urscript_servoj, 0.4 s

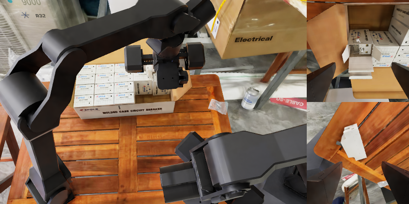R joints 43 93 68 -75 13 -34, 18 -70 87, 24 -16 -96, 75 66 8, 59. L joints 6 106 94 -66 -16 129, 286 33 144, 34 2 -94, -3 100 1, 86. Camera -111 80 636, 51 -3 -86, -5 -100 1
servoj([0.7558, 1.6265, 1.1847, -1.3153, 0.2255, -0.6006]) # right
rq_move(79) # right
servoj([0.1070, 1.8521, 1.6435, -1.1509, -0.2741, 2.2587]) # left
rq_move(1) # left

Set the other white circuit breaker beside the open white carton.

servoj([0.8454, 1.6659, 1.1861, -1.3306, 0.2550, -0.8101]) # right
rq_move(71) # right
servoj([0.1066, 1.8515, 1.6424, -1.1501, -0.2741, 2.2587]) # left
rq_move(0) # left
